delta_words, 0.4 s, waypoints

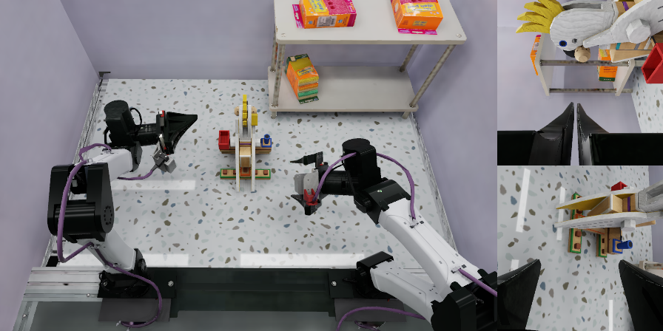R 121 774 400, -87 42 25, -5 -59 81, 85. L -147 735 558, 99 1 14, -1 100 -2, 5. Camera 961, 0 87 49, 100 -1 0

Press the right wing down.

R right 0 open 1 L right 1 down 2 cw 1 open 76
